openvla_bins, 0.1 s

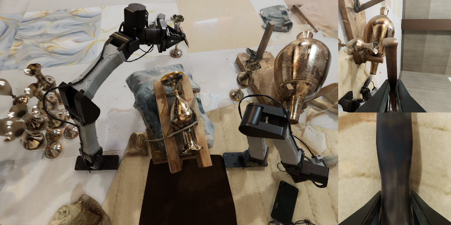R 591 260 829, 62 24 75, 23 86 -47, 34. L 47 -290 692, 96 -10 26, 18 -49 -85, 10. Camera 886, -1 -47 -88

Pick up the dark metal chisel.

128 128 128 129 128 128 0 128 128 128 128 128 128 0
